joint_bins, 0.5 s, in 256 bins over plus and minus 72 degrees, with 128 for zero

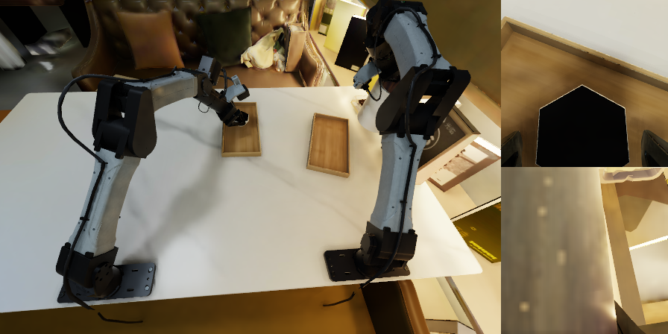R joints -9 140 149 -76 45 -112, 502 -512 205, 15 -74 -65, 99 11 11, 25. L joints -24 146 125 -37 28 36, 522 -8 45, 24 -61 -75, -93 -37 1, 80. Camera -77 -2 559, 57 -6 -82, -7 -100 2

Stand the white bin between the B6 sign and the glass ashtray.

123 129 120 138 126 124 0 128 130 127 131 128 128 208
